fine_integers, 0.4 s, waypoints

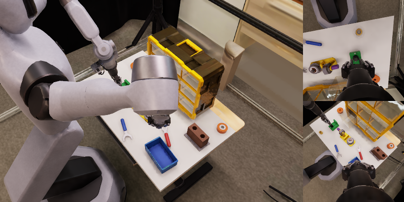R 342 -257 175, 17 21 -96, 76 -65 0, 0. L 393 163 44, 18 -2 -98, 12 99 1, 31. Camera -55 -728 1128, 38 50 -78, 79 -61 0
34226,-25668,17460,-27233,-12647,-3762,0,39255,16321,4365,1825,29528,-61,3124

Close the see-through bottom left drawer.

34888,-21062,20000,-27049,-12066,-4848,0,39131,16295,6014,1842,29527,-52,4219
